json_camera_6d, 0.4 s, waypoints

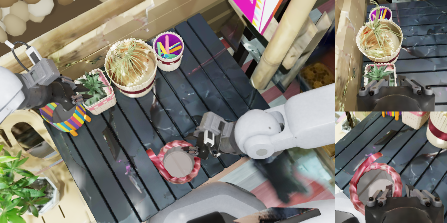R 50 92 930, -47 14 87, 31 -90 31, 29. L -214 -49 885, 39 -3 92, 51 84 -19, 20. Camera 1036, 0 -28 -96
{"right": {"position": [0.050, 0.092, 0.930], "rotation": [-0.824, -0.419, -0.381, 0.311, -0.897, 0.314], "gripper": 0.029}, "left": {"position": [-0.214, -0.049, 0.885], "rotation": [0.764, -0.547, -0.342, 0.514, 0.837, -0.190], "gripper": 0.020}}

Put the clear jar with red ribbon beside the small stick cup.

{"right": {"position": [0.044, 0.096, 0.946], "rotation": [-0.826, -0.418, -0.379, 0.309, -0.897, 0.316], "gripper": 0.030}, "left": {"position": [-0.214, -0.049, 0.885], "rotation": [0.764, -0.547, -0.342, 0.513, 0.837, -0.190], "gripper": 0.021}}
